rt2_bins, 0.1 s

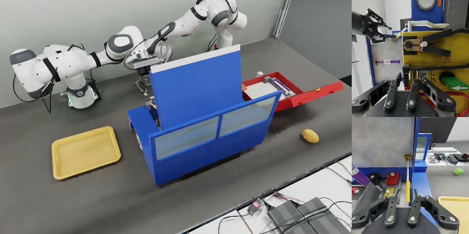R 475 -193 306, 75 0 -66, 1 -100 0, 42. L 319 -10 201, 100 0 2, 2 -1 -100, 35. Camera 1335 -459 1077, -64 29 -71, 41 91 0

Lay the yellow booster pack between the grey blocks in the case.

0 128 128 128 128 128 128 128 128 128 129 128 128 126 159
